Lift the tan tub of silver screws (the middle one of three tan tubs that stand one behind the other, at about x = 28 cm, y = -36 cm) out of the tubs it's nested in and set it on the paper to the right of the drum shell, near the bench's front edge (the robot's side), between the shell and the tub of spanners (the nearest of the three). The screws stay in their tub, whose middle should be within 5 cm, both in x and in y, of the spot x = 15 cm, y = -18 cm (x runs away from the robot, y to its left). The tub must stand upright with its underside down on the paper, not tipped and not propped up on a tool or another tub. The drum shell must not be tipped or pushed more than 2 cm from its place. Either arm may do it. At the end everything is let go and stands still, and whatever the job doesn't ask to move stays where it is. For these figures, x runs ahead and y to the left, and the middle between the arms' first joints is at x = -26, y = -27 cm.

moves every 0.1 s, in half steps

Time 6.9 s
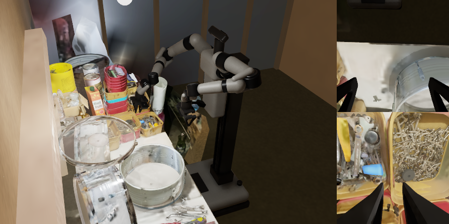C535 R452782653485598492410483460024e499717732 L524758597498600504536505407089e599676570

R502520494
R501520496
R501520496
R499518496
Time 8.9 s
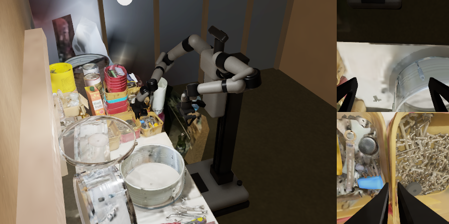C535 R451793652484599493410483461007e500724729 L524758597498600504536505407089e599676570

R499498497498500499490
hold
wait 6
R500488500
R500476500
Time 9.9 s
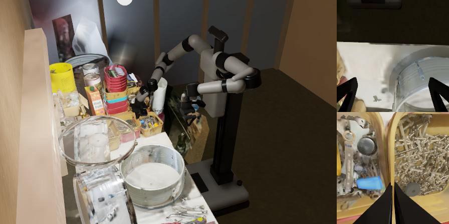C535 R451793652485599492410483461002e500724729 L524758597498600504536505407089e599676570

R499468502
R496462501
R494458500
R494458498
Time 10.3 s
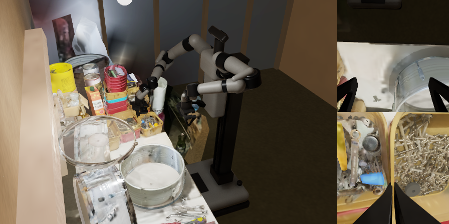C535 R452789652487599492409485461002e500721730 L524758597498600504536505407089e599676570

R494454498
R492454497
R492460497
R498460495501496504499
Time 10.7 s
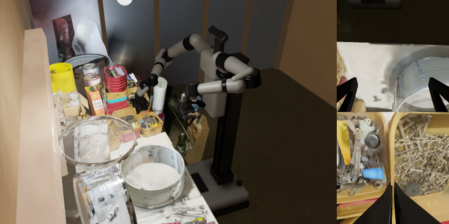C535 R452784652487599493409485460002e499718731 L524758597498600504536505407089e599676570

R502458494499492504499
R505456491499488504499
R504460495499490504499
R512470491499484504499
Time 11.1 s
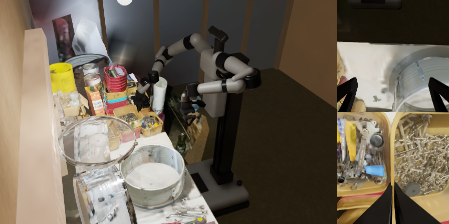C535 R454779652487599491413484454002e499715733 L524758597498600504536505407089e599676570

R519480488499476502499
R522486487499472502499
R522488487499472502499
R520486486501472504499
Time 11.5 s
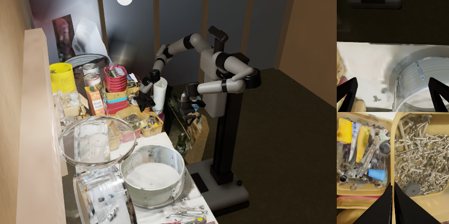C535 R460778650490599489423485438002e500714735 L524758597498600504536505407089e599676570

R520486486499474504499
R519484483498474506499
R514484484498472506499
R512486483498474506499
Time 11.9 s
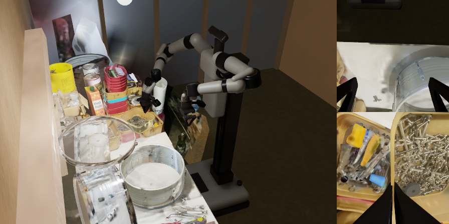C535 R465778647492599487436485425002e501712737 L524758597498600504536505407089e599676570

R513484481498474506499
R513484477498472506499
R513484477496474505499
R512486479496474505499
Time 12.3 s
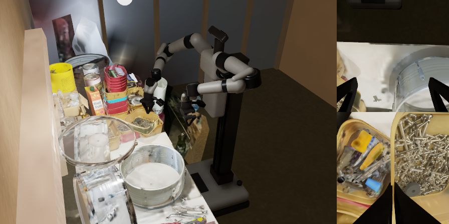C535 R470778645495599485451485414002e501712737 L524758597498600504536505407089e599676570

R513488477498472506499
R511488476498474506499
R511488474499474504499
R512488472499472504499
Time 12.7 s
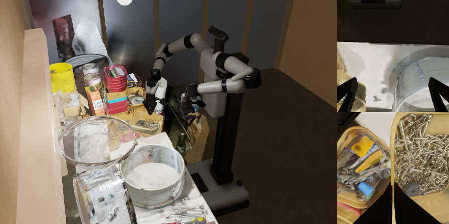C535 R473778641497599484468484407002e500712736 L524758597498600504536505407089e599676570

R515488471499474504499e494508487
R515488471499474504499e495510485
R514490473497476503499
R513492475497478501499
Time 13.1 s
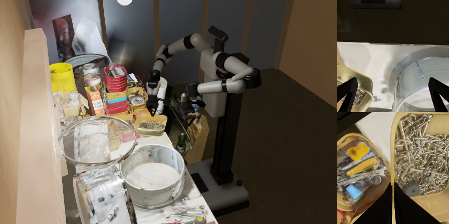C535 R477778637500599483485483403002e499713733 L524758597498600504536505407089e599676570

R506490479499484502499
R503494480499486504499
R503496480499486504499
R502498482499488504499
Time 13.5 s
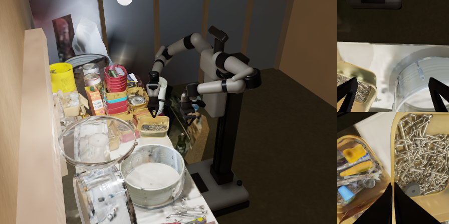C535 R479779635501599483495483402002e499714731 L524758597498600504536505407089e599676570

R505498480497488501499
R506498483497488501499
R506498483497490501499
R504498484497494503499
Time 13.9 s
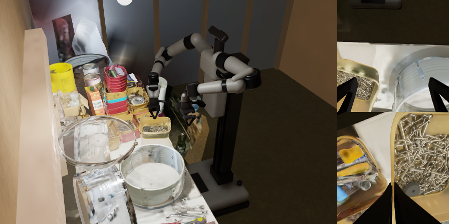C535 R480780633502599483502483401002e498715729 L524758597498600504536505407089e599676570

R503500486
R502502488497496501499
R500502487
R500502487
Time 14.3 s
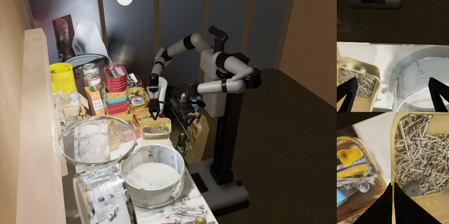C535 R480782633503599484503484401002e498716729 L524758597498600504536505407089e599676570

R501502485
R502502488
R502502488497496501499
R502502488
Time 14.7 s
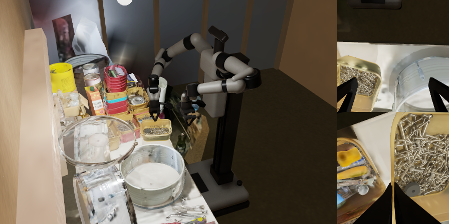C535 R481784632503599484505484401002e498717728 L524758597498600504536505407089e599676570

R500502487
R502502488
R500500489
R501496490
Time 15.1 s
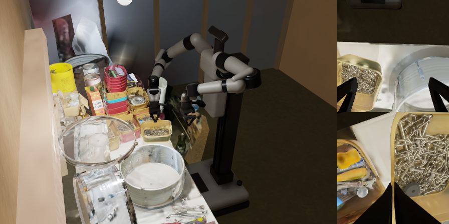C535 R481785632503599484505484401002e498718727 L524758597498600504536505407089e599676570

R500492489
R500492489
R500492489
R500492489
R499492491
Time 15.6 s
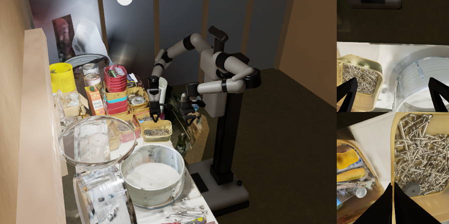C535 R481785631503599483505483402002e498718727 L524758597498600504536505407089e599676570

R498494493
R499496496
R499496497
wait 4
R500512500498498499499
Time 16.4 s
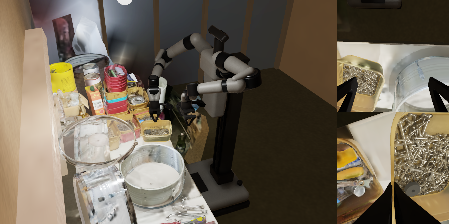C535 R481784631502598482506482402002e498718727 L524758597498600504536505407089e599676570

R498524499
R497534501500498500499
R501532503
R502534505500500500499
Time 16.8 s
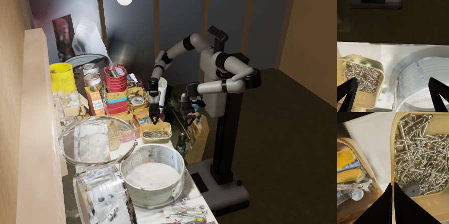C535 R480789630501598482507482402002e498720726 L524758597498600504536505407089e599676570

R504532499
R503534503
R503532503
R504528501
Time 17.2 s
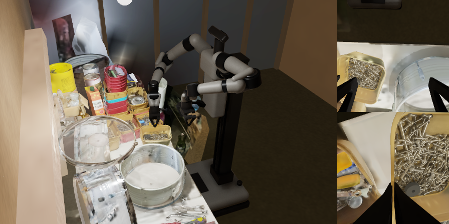C535 R480794630501598481507481402002e499722726 L524758597498600504536505407089e599676570

R506526502498498499499
R506526502
R503526503
R502524505
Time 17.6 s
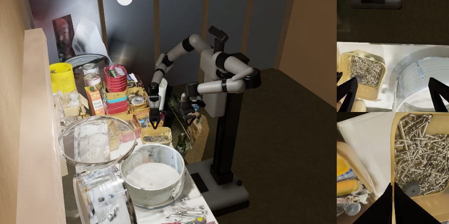C535 R480797630501598480507480402002e499724725 L524758597498600504536505407089e599676570

R503520503
R506518502
R504518501
R506518502
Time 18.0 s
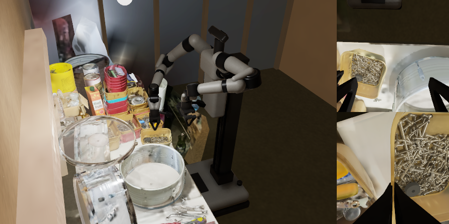C535 R480800630501598480507480402002e500725725 L524758597498600504536505407089e599676570

R504516501
R506516502
R503516503
R505516504
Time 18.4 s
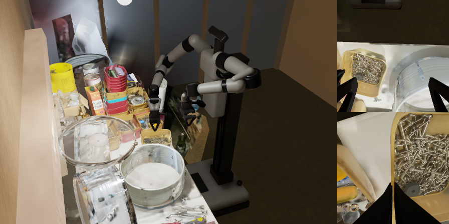C535 R480801630501598480507480402002e500726724 L524758597498600504536505407089e599676570

R505518504
R506518502
R504518501
R504518501
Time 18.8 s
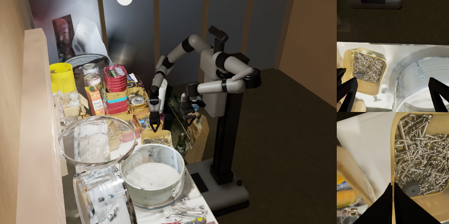C535 R480803630501598480507480402002e500727724 L524758597498600504536505407089e599676570

R505514504
R505510504
R506506502
R503506503
R503506503
R505506504
R503506503
R503506503
R501504503
R501504503
R502502501
hold
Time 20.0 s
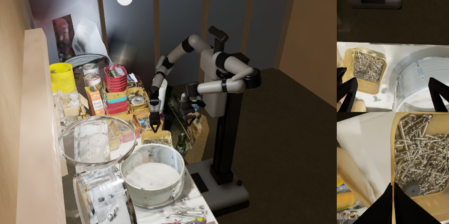C535 R480804630501598480508480402002e500727724 L524758597498600504536505407089e599676570

R502502501500500500515
R502502501500500500515
R501502503502500501512
R499502504
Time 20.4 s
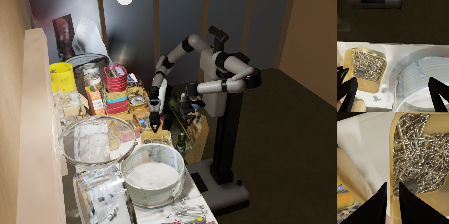C535 R480804630501598479508479403015e500727724 L524758597498600504536505407089e599676570

R499502504
hold
R499502504
R500490506503502499510
R499478508503502499510
R500468506500500500506
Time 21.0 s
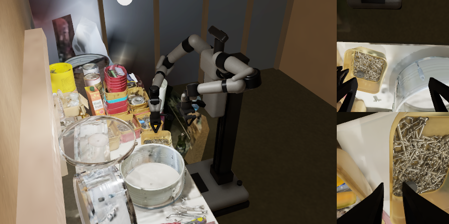C535 R481802630501598480508480402024e500727724 L524758597498600504536505407089e599676570

R495468509
R494468511
R494468511500502500526
R492466510500502500526
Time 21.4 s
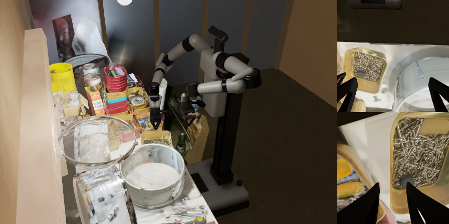C535 R481796631502598480509480402041e500723727 L524758597498600504536505407089e599676570

R493466508500502500516
R495466509
R495464509
R492468510
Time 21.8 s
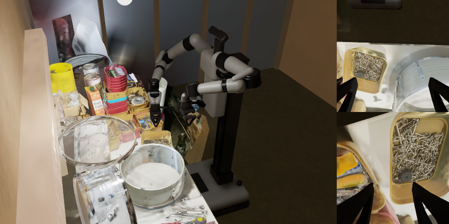C535 R481791633502598480509480402050e499720729 L524758597498600504536505407089e599676570

R494480506
R494490504
R499496504
R499496504
R497496501
R497496501
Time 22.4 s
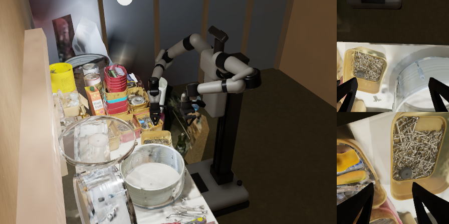C535 R481789633501598480508480402050e499719729 L524758597498600504536505407089e599676570

R497496501
R497498501
hold
hold
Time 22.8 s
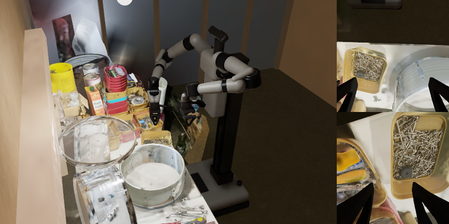C535 R480789633501598480508480402050e499719729 L524758597498600504536505407089e599676570

hold
hold
hold
hold
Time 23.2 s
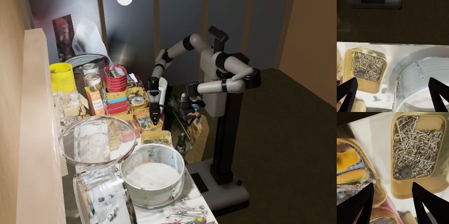C535 R480789633501598480508480402050e499719729 L524758597498600504536505407089e599676570

hold
hold
hold
hold
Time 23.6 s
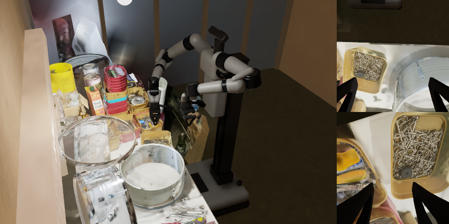C535 R480789633501598480508480402050e499719729 L524758597498600504536505407089e599676570

done
